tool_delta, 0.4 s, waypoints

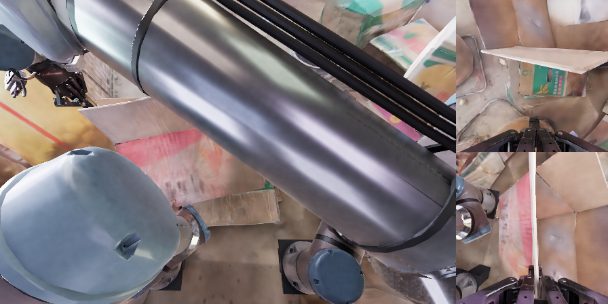R -117 341 304, 5 99 -12, -19 13 97, 5. L -441 447 372, -3 100 -2, 1 -2 -100, 0. Camera 941, -2 90 43, 100 2 0

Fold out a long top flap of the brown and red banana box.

R518498508500501521495 L498498500500500500499
